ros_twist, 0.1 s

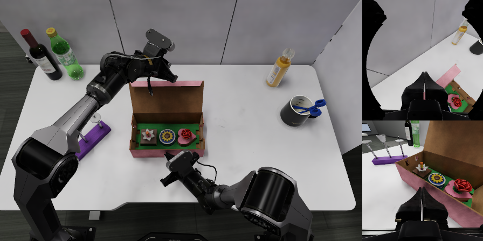R 260 33 59, 68 61 -42, 66 -75 -2, 0. L 490 39 249, 59 -40 -70, -60 -80 -6, 0. Camera -7 -13 853, 45 1 -89, 2 -100 0

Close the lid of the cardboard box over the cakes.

right_twist: {linear: {x: 0.000, y: 0.000, z: 0.000}, angular: {x: 0.00, y: 0.00, z: 0.00}}
right_gripper: {position: 0.000}
left_twist: {linear: {x: 0.005, y: -0.006, z: -0.021}, angular: {x: 0.14, y: 0.22, z: -0.65}}
left_gripper: {position: 0.000}
